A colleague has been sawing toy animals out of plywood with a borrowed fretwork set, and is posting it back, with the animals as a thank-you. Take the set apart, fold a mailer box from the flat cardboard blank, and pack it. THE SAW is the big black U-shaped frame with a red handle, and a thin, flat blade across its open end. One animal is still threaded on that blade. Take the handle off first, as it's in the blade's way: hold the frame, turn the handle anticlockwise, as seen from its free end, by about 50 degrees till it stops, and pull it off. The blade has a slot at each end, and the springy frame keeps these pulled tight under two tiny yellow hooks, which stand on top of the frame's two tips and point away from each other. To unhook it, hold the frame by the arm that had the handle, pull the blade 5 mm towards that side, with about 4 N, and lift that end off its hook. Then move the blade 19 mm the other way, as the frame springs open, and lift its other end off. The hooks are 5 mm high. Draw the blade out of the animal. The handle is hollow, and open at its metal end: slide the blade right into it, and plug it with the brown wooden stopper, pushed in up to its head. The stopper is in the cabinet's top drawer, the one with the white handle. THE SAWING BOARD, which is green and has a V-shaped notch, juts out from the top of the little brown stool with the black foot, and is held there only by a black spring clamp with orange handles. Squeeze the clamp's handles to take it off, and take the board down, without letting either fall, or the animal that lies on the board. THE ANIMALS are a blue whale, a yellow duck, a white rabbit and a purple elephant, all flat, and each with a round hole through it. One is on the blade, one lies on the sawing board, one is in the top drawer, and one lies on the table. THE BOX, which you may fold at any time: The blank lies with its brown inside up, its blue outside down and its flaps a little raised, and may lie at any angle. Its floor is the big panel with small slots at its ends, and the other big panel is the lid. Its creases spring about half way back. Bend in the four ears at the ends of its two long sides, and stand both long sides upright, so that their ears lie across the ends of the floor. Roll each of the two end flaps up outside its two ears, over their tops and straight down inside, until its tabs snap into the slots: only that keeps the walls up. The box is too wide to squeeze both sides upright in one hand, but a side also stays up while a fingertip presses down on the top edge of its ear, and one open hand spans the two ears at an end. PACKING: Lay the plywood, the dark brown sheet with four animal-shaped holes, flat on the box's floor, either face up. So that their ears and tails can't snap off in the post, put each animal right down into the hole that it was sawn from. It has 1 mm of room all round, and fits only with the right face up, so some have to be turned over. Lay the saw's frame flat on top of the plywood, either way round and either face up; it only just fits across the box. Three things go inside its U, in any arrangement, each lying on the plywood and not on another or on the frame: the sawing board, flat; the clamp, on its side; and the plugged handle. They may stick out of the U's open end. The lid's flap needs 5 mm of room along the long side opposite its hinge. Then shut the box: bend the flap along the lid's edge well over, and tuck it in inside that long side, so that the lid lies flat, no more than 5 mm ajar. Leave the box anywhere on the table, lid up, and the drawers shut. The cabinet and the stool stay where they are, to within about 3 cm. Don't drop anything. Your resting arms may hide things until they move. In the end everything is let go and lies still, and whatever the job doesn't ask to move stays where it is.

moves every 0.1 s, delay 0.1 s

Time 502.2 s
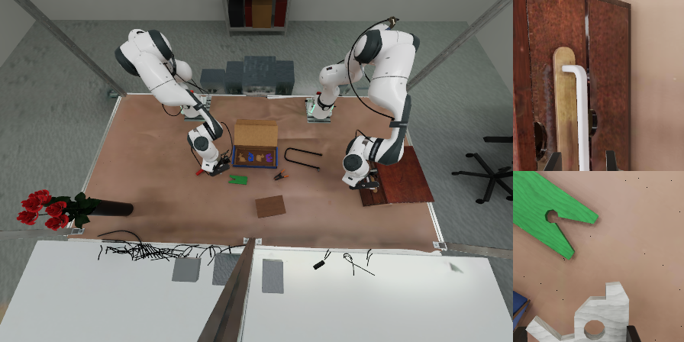C572 R439746335503600502415504448073e381613415 L654717307564576502424565498035e627610410

R501488534498473504490
R501490534498473504490
R500492533497473504490
R500493533497472503490
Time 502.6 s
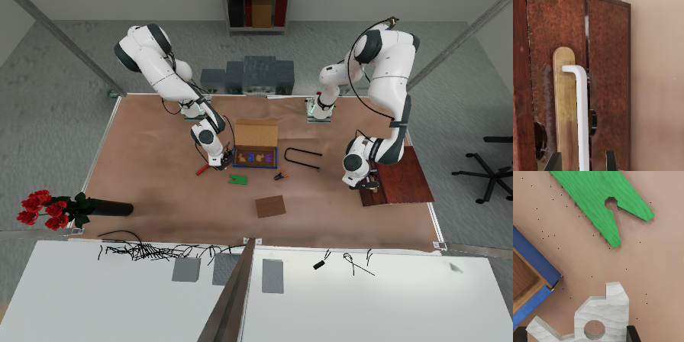C572 R444744343503600503432504427073e381610418 L654717307564576502424565498035e627610410

R500493532497472503490
R500493531497473503490
R500494530497473503490
R501494530496473503490
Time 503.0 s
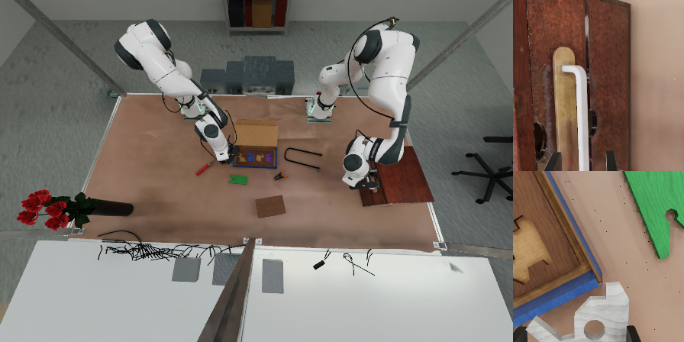C572 R448744350503600503452504413073e381609420 L654717307564576502424565498035e627610410

R501495530496473503490
R500495529496474503490
R495494522496480503490
R493498518496484503490
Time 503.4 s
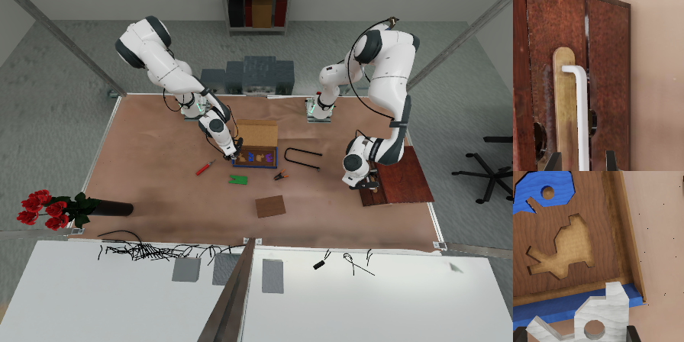C572 R454745358503600503478504402073e382608422 L654717307564576502424565498035e627610410

R491501514496487504490
R490502512497489504490
R490504509497493503490
R491505506497495503490
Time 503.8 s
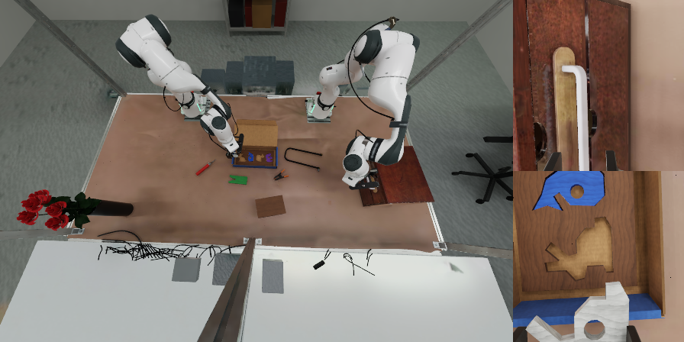C572 R454746361502600503488503401073e382608422 L654717307564576502424565498035e627610410

R491507504497497503490
R492509504497497503490
R493511503498498502490
R494512503498499502490
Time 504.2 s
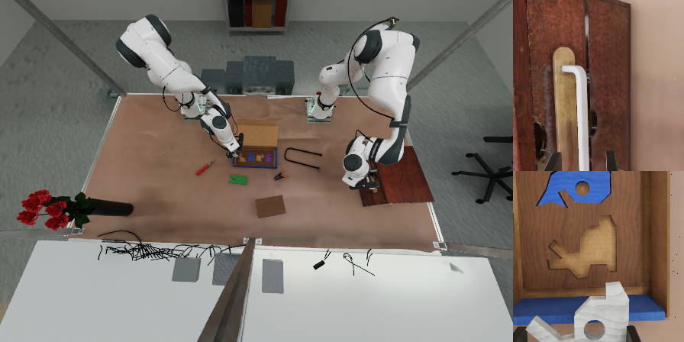C572 R454747362502600502490502400073e382608422 L654717307564576502424565498035e627610410

R494510503498499502490
R494508502498499502490
R493506502498499503490
R493504501498499503490
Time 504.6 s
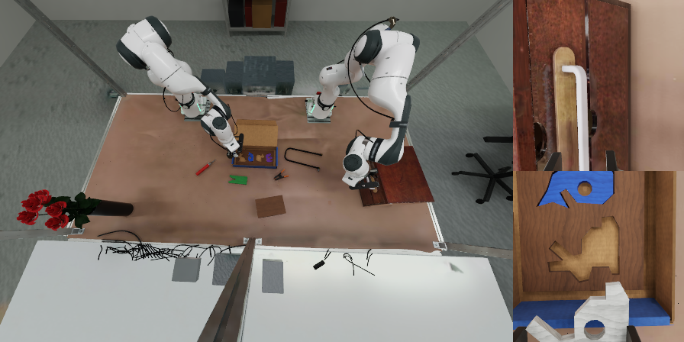C572 R454748362502600502491503400073e383609421 L654717307564576502424565498035e627610410

R493504501498500503490
R493504501498500503490
R494503502
R496502503
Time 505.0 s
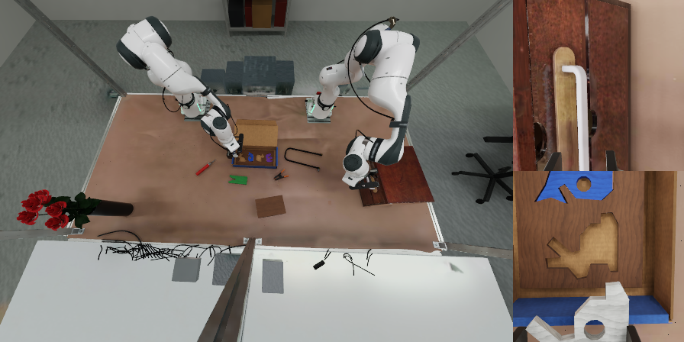C572 R453749362500600501492501400073e383609421 L654717307564576502424565498035e627610410

R498501502
hold
hold
hold
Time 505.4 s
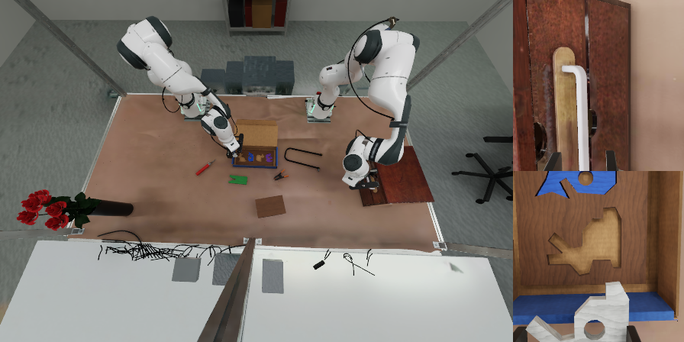C572 R452750362499600501491501400073e383609421 L654717307564576502424565498035e627610410

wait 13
R514502499
R529505497
R530506497
R535513495501499500490
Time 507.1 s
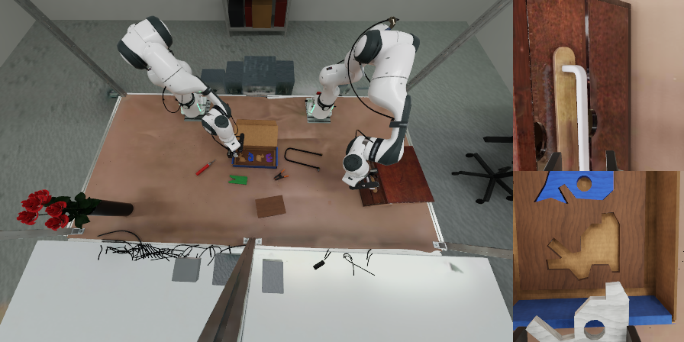C572 R456749363500600499491499400073e384609421 L654717307565576502424565498035e627610410

R535522493
R529531492
R524536492
R517532493
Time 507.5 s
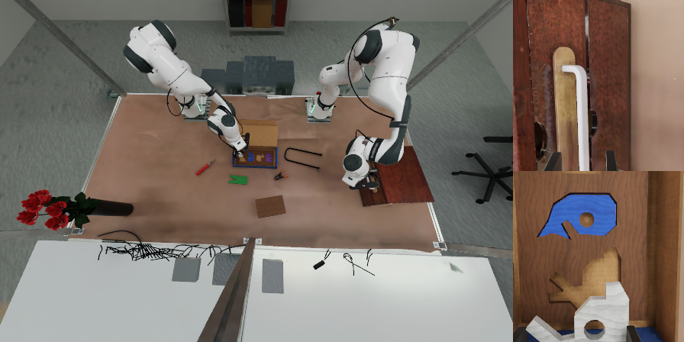C572 R463752362500600498492498400073e388612418 L654717307565576502424565498035e627610410

R512530494
R510526494
R509522494
R509520495
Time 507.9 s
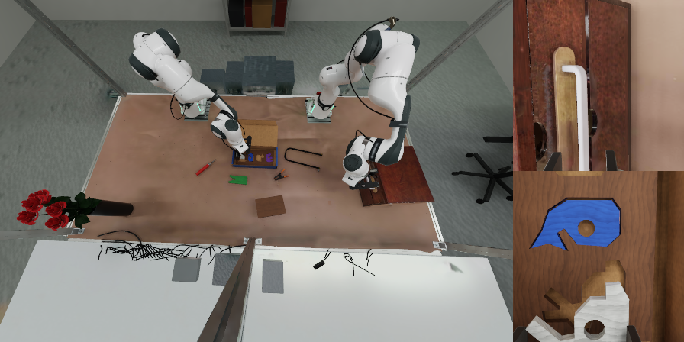C572 R464758362499600500492500400073e390616414 L654717307565576502424565498035e627610410

R509520495
R508518495
R508517496
R508516496
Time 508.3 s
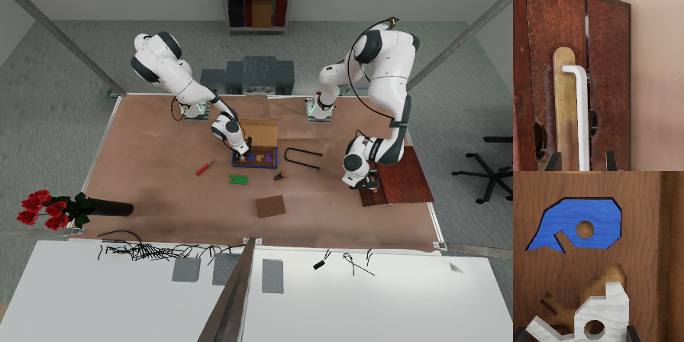C572 R465760362499600500492500400073e391618413 L654717307565576502424565498035e627610410

R508515496
R508515496
R508515495
R508515495
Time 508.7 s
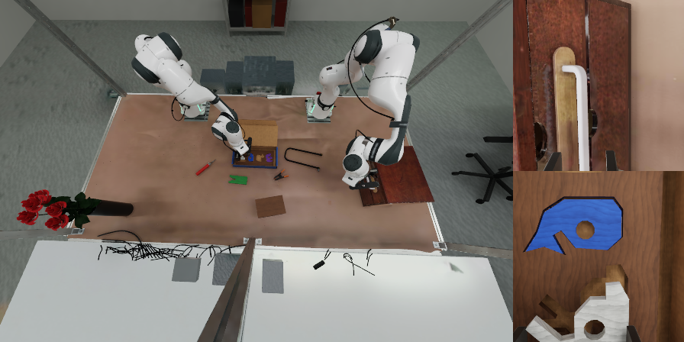C572 R465761362499600500492500400073e391618413 L654717307565576502424565498035e627610410

R508515495
R507516496
R507515496
R507514496
